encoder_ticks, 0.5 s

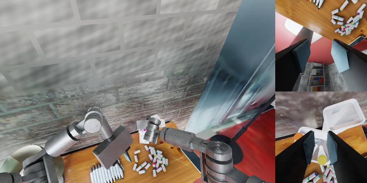R joints 146 -115 -10 21 42 -47 -114, 555 -63 159, 50 4 -86, 8 -100 0, 23. L joints -116 -102 147 -94 -42 105 -124, 296 60 261, -27 -33 -90, 77 -64 0, 40. Torso joints 148. Base. Camera 71 0 879, 75 0 -66, 0 -100 0
3713,740,1937,2289,2526,1510,754,23,723,886,3724,973,1575,3241,634,40,148,0,0,2048

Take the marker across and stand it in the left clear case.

3746,836,2005,2581,2438,1325,849,22,723,886,3724,973,1575,3241,634,40,148,0,0,2048
